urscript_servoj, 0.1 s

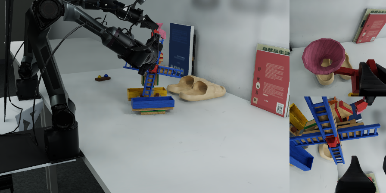R joints -18 79 -40 -84 -65 -13, 342 -199 248, 68 72 -15, 34 -13 93, 40. L joints -27 100 -94 8 23 -20, 489 63 308, 83 -36 -43, -33 -93 16, 8. Camera -200 -1169 451, 44 84 -30, 89 -46 1
servoj([-0.3101, 1.3841, -0.6994, -1.4645, -1.1396, -0.2249]) # right
rq_move(152) # right
servoj([-0.4661, 1.7418, -1.6398, 0.1471, 0.3973, -0.3521]) # left
rq_move(235) # left

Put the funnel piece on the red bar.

rq_move(154) # right
servoj([-0.5752, 1.7372, -1.6537, 0.4579, 0.5578, -0.6537]) # left
rq_move(255) # left
